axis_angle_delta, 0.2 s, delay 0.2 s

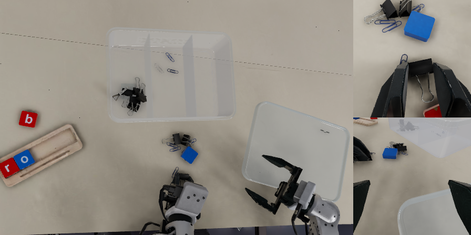R 242 -148 56, 51 84 -20, 85 -52 1, 82. L 231 17 13, 73 -24 -64, -31 -95 1, 26. Camera 293 208 700, 11 -25 -96, 0 -97 25

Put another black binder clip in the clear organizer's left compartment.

right position: 0.0 0.0 0.0
left position: 0.5 0.7 4.8; rotation: 0.94 -0.05 0.35 0.4; gripper: 0.0
